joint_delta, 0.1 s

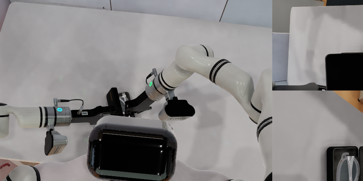R joints 60 107 -136 -45 -82 -59 8, 305 32 38, -15 51 -85, -26 81 53, 4. L joints -28 -92 168 44 167 -56 -119, 290 77 53, 25 -88 -41, -11 39 -91, 60. Camera -64 -15 1017, 42 3 -91, 7 -100 0

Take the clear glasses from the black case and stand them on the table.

R496464502457501485521496 L500500500500500500500493
